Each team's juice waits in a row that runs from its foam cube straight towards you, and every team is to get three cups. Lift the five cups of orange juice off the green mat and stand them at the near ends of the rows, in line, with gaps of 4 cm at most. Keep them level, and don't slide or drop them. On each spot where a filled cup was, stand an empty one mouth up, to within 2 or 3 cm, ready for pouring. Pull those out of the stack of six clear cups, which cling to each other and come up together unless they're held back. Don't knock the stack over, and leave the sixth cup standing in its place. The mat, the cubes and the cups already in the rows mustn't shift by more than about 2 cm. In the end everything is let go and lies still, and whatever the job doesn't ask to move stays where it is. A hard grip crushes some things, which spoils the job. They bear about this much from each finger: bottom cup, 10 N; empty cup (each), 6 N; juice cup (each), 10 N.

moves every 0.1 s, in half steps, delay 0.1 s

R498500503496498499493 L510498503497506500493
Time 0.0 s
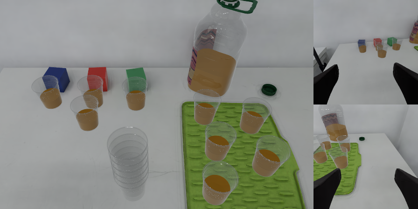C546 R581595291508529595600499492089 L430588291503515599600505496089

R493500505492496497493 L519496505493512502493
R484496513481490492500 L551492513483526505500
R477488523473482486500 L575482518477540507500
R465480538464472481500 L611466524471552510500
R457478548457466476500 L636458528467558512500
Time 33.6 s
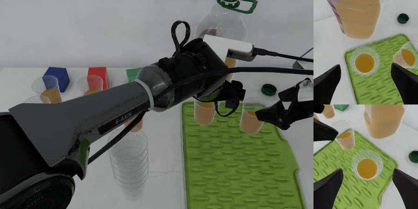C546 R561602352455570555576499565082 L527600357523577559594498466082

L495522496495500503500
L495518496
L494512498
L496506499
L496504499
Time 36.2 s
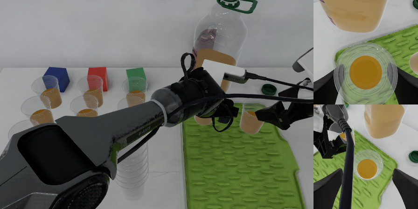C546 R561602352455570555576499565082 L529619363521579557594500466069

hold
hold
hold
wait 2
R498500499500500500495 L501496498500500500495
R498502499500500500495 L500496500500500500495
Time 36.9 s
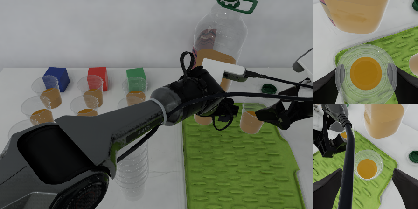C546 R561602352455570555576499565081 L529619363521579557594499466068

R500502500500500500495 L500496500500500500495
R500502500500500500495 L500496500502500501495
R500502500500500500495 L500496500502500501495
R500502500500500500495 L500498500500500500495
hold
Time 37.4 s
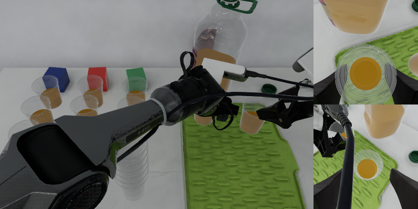C546 R561602352455570555576499565072 L529618363521579557594499466059

hold
L500488500
L498476499
L490456497502498501500
L482442494500496500500
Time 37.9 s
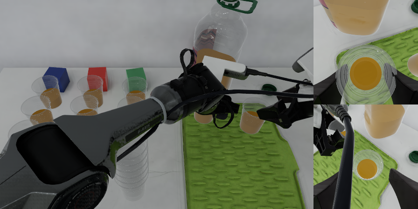C546 R561602352455570555576498565070 L529616363521579557594500466057

L451438482500488500500
L421442471499480502500
R496512505 L385450458498472503500
R491524511 L362456452498466503500
R484546520 L349466449499464504500
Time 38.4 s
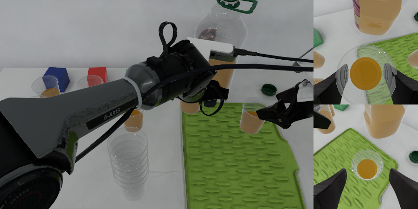C546 R560603352454570555576499565070 L515601357514579559597500477057

R478560528 L345474448499464504500
R479556527 L343494450499464504500
R484544523 L340514450498464506500
R490524515 L340546450494464508500
R493510512 L340570450493464509500
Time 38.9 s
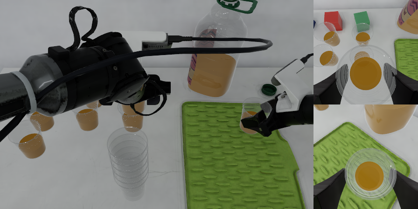C546 R556615356455571554576500565070 L483592346499578562600500503057

R495498509 L353596457493466509500
R495492506 L365610462494468511500
R496488505504496501500 L392612476493474512500
R496486505504496501500 L413610485493478512500
R495486503504496501500 L448600495493488509500
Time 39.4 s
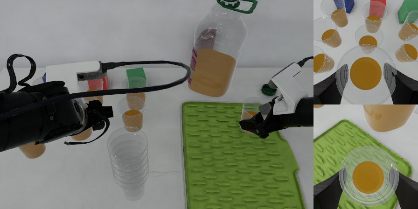C546 R556617357455571554577499564070 L457604339485577561597500524057

R495488503 L472598496491494508500
R496488502 L487590494488498508500
R494490501 L491580493488500508500
R496492499 L492568491488500508500
R497494498 L492562488489500507500
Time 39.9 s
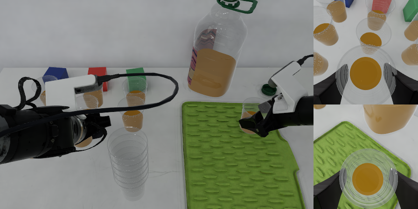C546 R556617357455570555576499565070 L457612341488576564597495524057

R498496499 L484556488488496508500
R500496500 L478554485486496512500
L474552485486494514500
L472552483486494514500
L472552483486492514500
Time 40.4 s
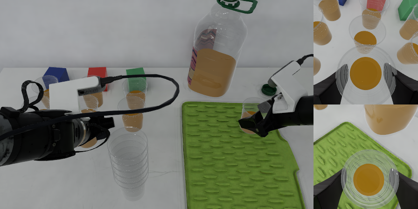C546 R555616357454570555576499565070 L459613341492576564597492522057

L471552485486494514500
L473540486489494514500
L477524490494494511500
L487510494497496508500
L492504497
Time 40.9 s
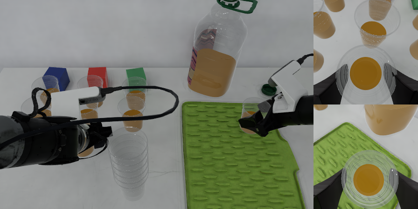C546 R555616357454570555576499565070 L456619340486579560597498525057

hold
hold
hold
hold
R500500500500500500495 L503500500500500500525
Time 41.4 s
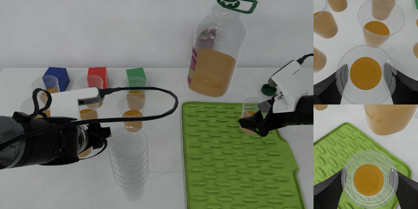C546 R555616357454570555576499565070 L455619339485579560597500525057

R500498500500500500495 L503498500500500500525
R500498500500500500495 L505488494501502498512
R500498500500500500495 L507480491
R500500500500500500495 L514452483
R500500500500500500495 L517428472502504497500
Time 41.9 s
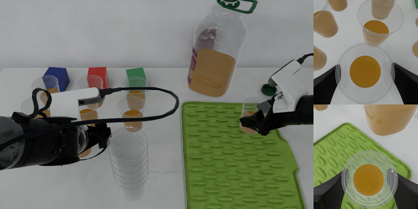C546 R555616357454570555576499565061 L456618338485579559597500525081

R500500500500500500495 L515434474502512497500
L513450480504520495500
R502490501 L513476480507538495500
R503480502500502500500 L514498476508554493500
R499464502501500498500 L523510467510566487500
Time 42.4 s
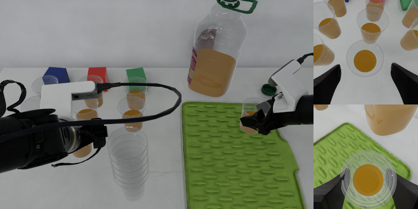C546 R555615357454570555576498565058 L456609332492579561599500514081

R495452503 L534514460514574486500
R461456495503484500500 L546512455518578481500
R428466484502470501500 L557508451520578475500
R384478467500454500500 L564500454524578470500
R355484454500446500500 L569490458526576467500
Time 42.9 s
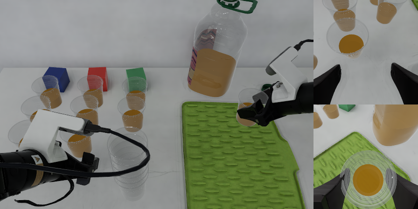C546 R549607356449570550569498573058 L458615323526575561594493467081

R340490447502442501500 L572478460531574464500
R337496445502442501500 L574474459535572462500
R347506448500446500500 L572468460539562460500
R358510454500448500500 L568460462541552458500
R383512461500458500500 L555460469538540461500
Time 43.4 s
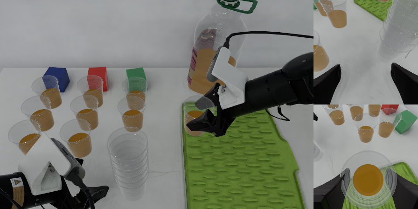C546 R516604345432569525532497595058 L468616314564559550566492425081

R404512467500466500500 L544462476533530465500
R433510475500476500500 L531462486528520474500
R448508482500482500500 L522460492526514483500
R466506488500488500500 L518460496521510483500
R478504493500492500500 L518462499516508482500
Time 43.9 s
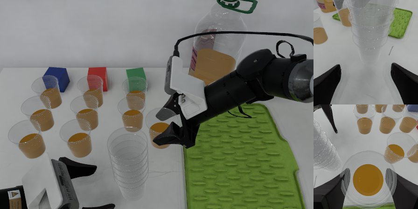C546 R499606337429570508507497600058 L472616309576548544549502413081

R487504497 L519460502513504480500
R492502501 L518460504510502477500
R493502505 L516460505509500476500
R493502505 L516460505507498475500
R493502505 L518460506507498475500
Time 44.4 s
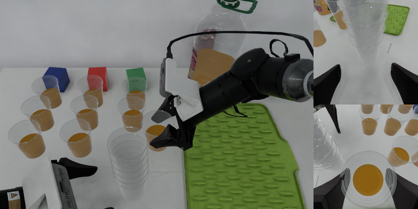C546 R498606336429570505503496600058 L472616308576548543545507411081

R493502505 L516462505506498477500
R493500505 L513470506505498481500
R495498506 L510476503504500485500
R498498506 L508504493495504493500
R498498506 L504532485486506502500
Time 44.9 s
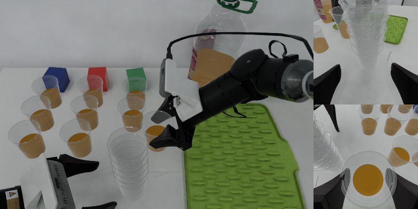C546 R497607336429570505504497600058 L474613309580541545547504412081

L503532487488506503500
L502518491493504502500
L502506497
hold
hold
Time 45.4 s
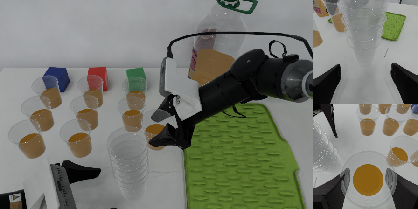C546 R497606337428570506505497600058 L474617308580543541546499411081

R487506500
R476510501
R455518502
R442522505498498499500
R445528505
R456530504
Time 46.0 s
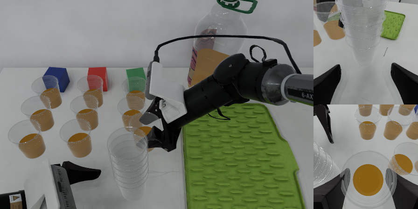C546 R489610338428570505504498600058 L474617307580544541545500411081

R476530501
R489526504
R496516505502500501500
R498512503
R500506500
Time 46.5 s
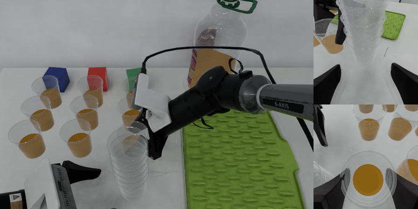C546 R484617337429570504505500600058 L474617308580544541545500411081

hold
hold
hold
hold
hold
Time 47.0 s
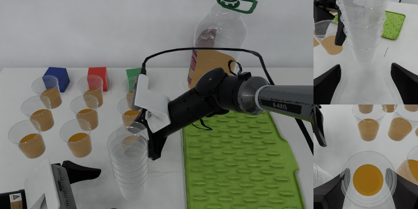C546 R484617338428569504505499600058 L474617308580544541545500411081

hold
hold
hold
hold
R503500500498500499508
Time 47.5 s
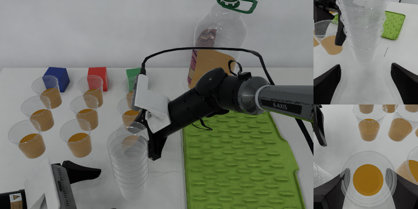C546 R484617337428569504504498600058 L474617308580544541545500411081

R506500499498500499508
R503498500
hold
R513494500
R526492500
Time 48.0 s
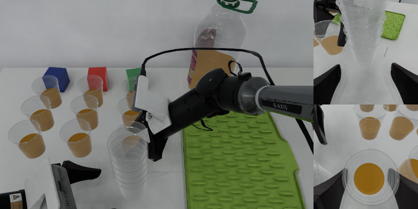C546 R484618337429570504504498600065 L474617308580544541545500411081

R548488497
R565482495499498502500
R565468485499494502500
R559458478498494503500
R544426454496490502500
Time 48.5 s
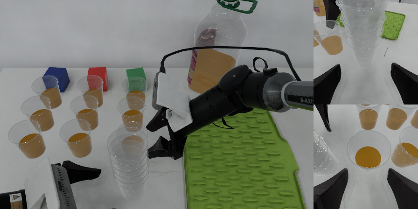C546 R495615337429571504505499600065 L474617308580544541545500411081

R535400433494486501500
R519378418496486499500
R506368413494488498500
R478382421494492498500
R453398434494496498500
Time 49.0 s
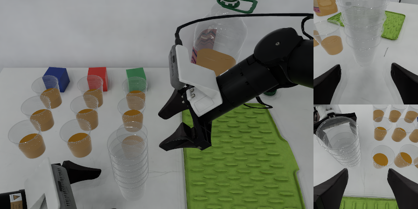C546 R501591325429570500497497600065 L474617308580544541545500411081

R434424455496500499500
R426446472498504499500
R434468483
R448482492
R463494499498504499500
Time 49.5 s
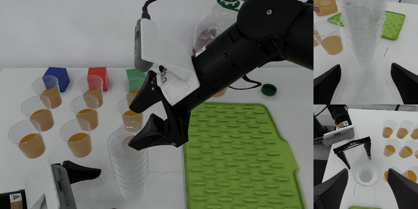C546 R489576314430572498494498600065 L474617308580544541545500411081

R473502505497504498500
R483508509
R487510510
R488512511
R487510513
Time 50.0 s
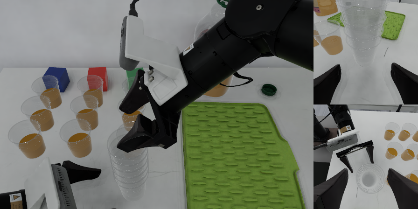C546 R487574312432573497494498600065 L474617308580544541545500411081

R487510513
R489510514
R491508511
R493504509
R495498506
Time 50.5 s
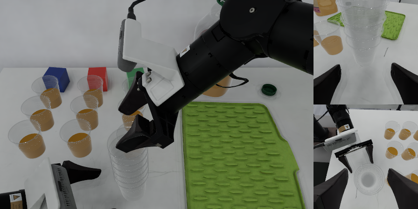C546 R486576313432573497495500600065 L474617308580544541545500411081

R496496505
R498498503
hold
hold
hold
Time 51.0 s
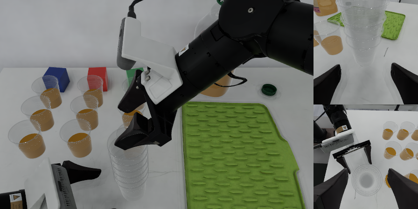C546 R486576314432573498496499600065 L474617308580544541545500411081

hold
R500500500500500500521 L512504507500500500495
R500502500500500500521 L524510514500500500495
R500510500500500500510 L544518528500500500495
R500520500 L557524540
R501538498 L553522539
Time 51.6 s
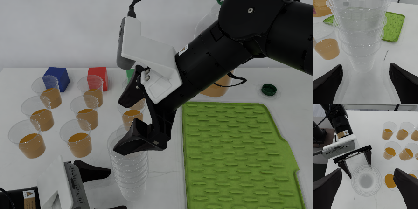C546 R485576315431573499497499600085 L480618310581544539544499410075

R500552497 L542518534
R501552496 L525512523
R501544496 L518508516
R502530497 L507504511
R502520497 L504500508
